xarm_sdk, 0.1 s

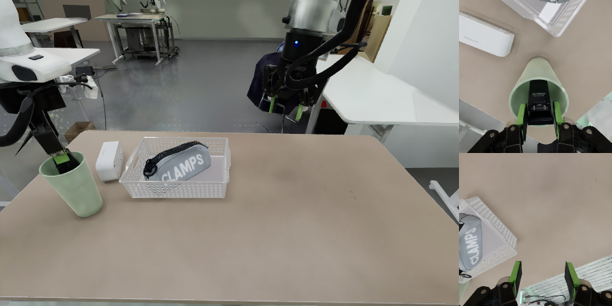R 478 -123 245, -15 10 -98, -55 -83 0, 56. L 384 378 184, -1 0 -100, -75 -66 1, 33. Camera 21 9 484, 78 -1 -62, 1 -100 2
right.set_servo_cartesian([478.0, -123.1, 245.3, -180.0, 10.2, -33.6])
right.set_gripper_position(575)
left.set_servo_cartesian([383.9, 378.4, 184.3, 179.4, 0.3, -49.0])
left.set_gripper_position(338)

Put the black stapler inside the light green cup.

right.set_servo_cartesian([478.0, -123.0, 245.4, -179.9, 10.2, -33.6])
right.set_gripper_position(574)
left.set_servo_cartesian([384.7, 379.4, 166.7, 179.6, 0.1, -48.8])
left.set_gripper_position(4)
